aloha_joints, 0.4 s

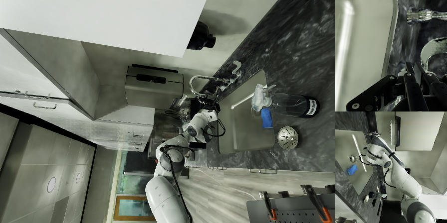R joints 22 62 6 -80 52 205 46, 815 243 68, 81 9 -58, 58 5 81, 11. Camera 130 -600 555, 54 83 -14, 2 -18 -98
[0.385, 1.079, 0.102, -1.403, 0.914, 3.573, 0.807, 0.12]

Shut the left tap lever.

[0.456, 1.142, 0.018, -1.287, 1.027, 3.542, 0.854, 0.11]
